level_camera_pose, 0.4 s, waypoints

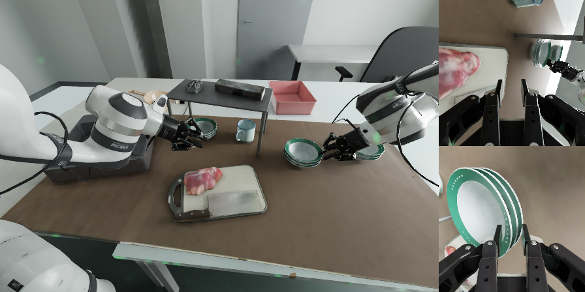R 423 546 570, -49 82 28, 71 57 -41, 29. L -73 424 520, 74 63 23, 60 -78 19, 30. Camera 623, -1 65 76, 100 2 0
R606637393451582528571557459029 L482606380574563523560422519030

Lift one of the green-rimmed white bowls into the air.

R606636392451582528571557459000
